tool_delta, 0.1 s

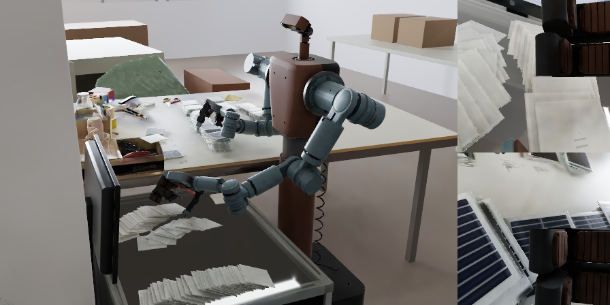R -116 682 2260, -53 83 -17, -16 -29 -94, 145, tips -79 -43 124, -125 -204 91, -101 -217 86, -14 -81 62, 5 -92 53. L -204 810 1633, -28 83 -48, -92 -9 38, 117, tips -77 58 117, -107 190 104, -81 201 101, -12 83 61, 8 92 53. Camera 838, 0 34 94, 100 0 0

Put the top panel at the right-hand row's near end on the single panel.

R500500500500500500499m500500500l500500500 L504503500500500500488t500503499i506487506m506488506r500500500l500500500
